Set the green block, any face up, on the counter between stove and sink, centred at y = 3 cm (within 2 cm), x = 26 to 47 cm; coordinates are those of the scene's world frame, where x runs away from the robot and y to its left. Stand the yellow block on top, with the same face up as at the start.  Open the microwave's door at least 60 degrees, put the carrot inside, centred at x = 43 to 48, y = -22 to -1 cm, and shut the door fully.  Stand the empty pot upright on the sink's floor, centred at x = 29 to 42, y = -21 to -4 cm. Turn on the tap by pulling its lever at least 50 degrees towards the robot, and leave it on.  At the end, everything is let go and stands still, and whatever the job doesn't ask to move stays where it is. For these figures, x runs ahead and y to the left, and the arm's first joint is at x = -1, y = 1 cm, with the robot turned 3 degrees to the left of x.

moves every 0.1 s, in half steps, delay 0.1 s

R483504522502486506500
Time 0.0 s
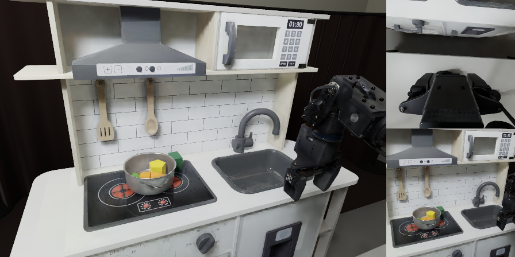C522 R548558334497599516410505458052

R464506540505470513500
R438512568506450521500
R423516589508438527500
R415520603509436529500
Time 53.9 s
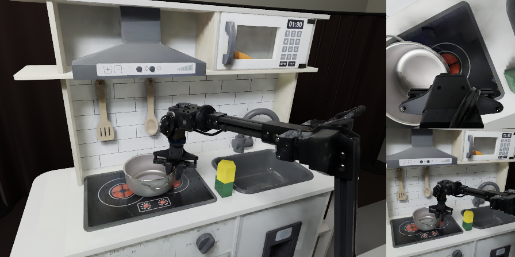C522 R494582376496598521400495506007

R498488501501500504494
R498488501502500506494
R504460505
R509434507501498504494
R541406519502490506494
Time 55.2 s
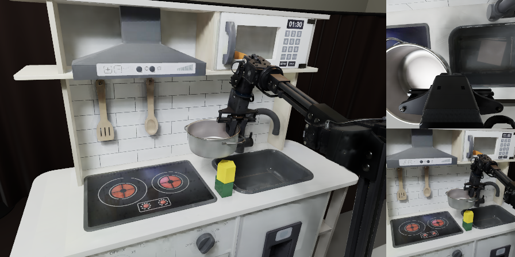C522 R531558389489598516406495467006

R623522571502484506494
R606552560501486504494
R593576552501490504494
R567588541504490505494
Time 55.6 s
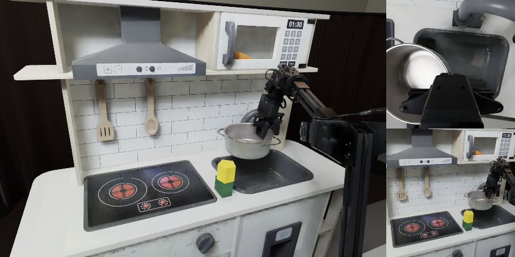C522 R551567402486598514412494453006

R552592529501492504494
R532584516
R516578509
R507560502
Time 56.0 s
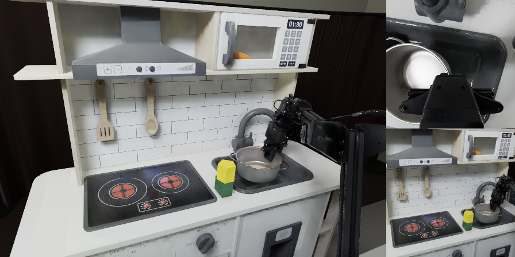C522 R560587407486598512415494448006

R503546501
R503528503504502505494
R501516504
R503504503
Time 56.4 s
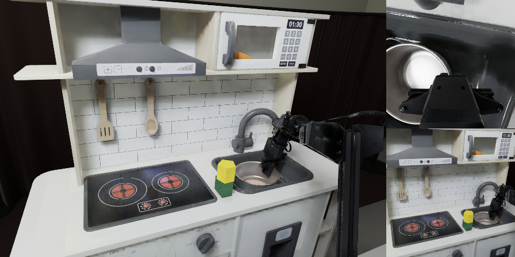C522 R560597407484598512415493448006

R503500503
R503498503
R503498503
R501498504
R501498504
R501498504
R503498503
R503498503
R503496503
R503498503
R501498504
R501496504
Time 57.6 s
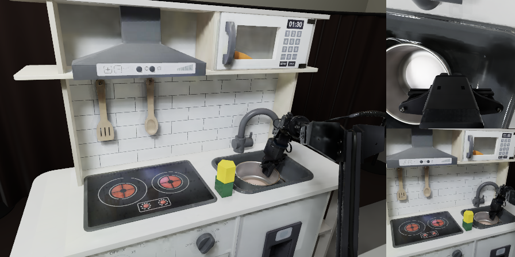C522 R560598407483598513415492448006

R501496504
R501498502502500499516
R503496503504500499516
R503496501502500499512
R501490502
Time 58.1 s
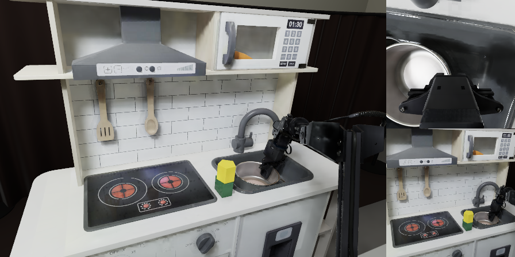C522 R560599407483598514414492449020

R502490499
R501490502
R503488503
R503462503
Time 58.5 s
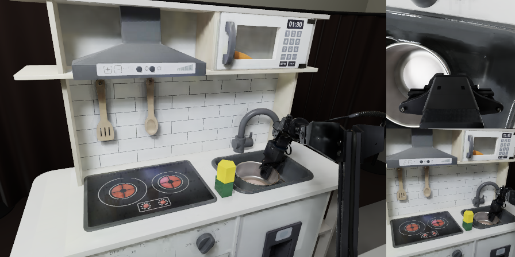C522 R560599407483598513414492449021

R501436502
R500410504509500501500
R500394506514502503500
R497398510541510512500
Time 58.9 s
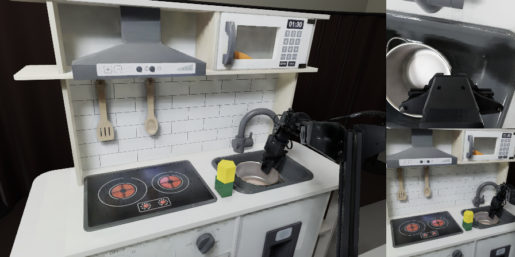C522 R560593407483598513415492448021

R491412510564516521500
R489420506577522528500
R490418508587524531500
R484436525575520527500
